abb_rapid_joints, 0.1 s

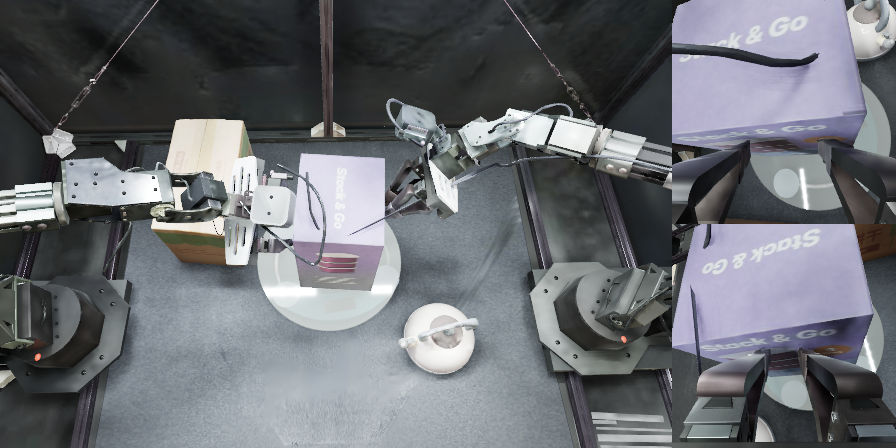R joints -38 -11 31 52 47 -52, 141 -89 222, -16 74 -65, 94 -9 -34, 22. L joints 16 -11 30 1 30 25, 125 61 214, 18 -62 -76, -95 10 -31, 53. Camera -171 8 851, 41 -2 -91, -3 -100 1
T_ROB_R: MoveAbsJ [-37.8,-10.7,30.6,52.0,47.5,-52.2], vmax, fine, tool0;
T_ROB_R: g_MoveTo 21.8;
T_ROB_L: MoveAbsJ [16.4,-11.3,30.2,1.3,29.7,25.1], vmax, fine, tool0;
T_ROB_L: g_MoveTo 53.4;

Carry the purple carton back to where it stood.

T_ROB_R: MoveAbsJ [-44.5,-14.8,30.0,52.1,55.1,-54.4], vmax, fine, tool0;
T_ROB_R: g_MoveTo 22.4;
T_ROB_L: MoveAbsJ [17.3,-6.8,20.6,-1.0,30.1,27.0], vmax, fine, tool0;
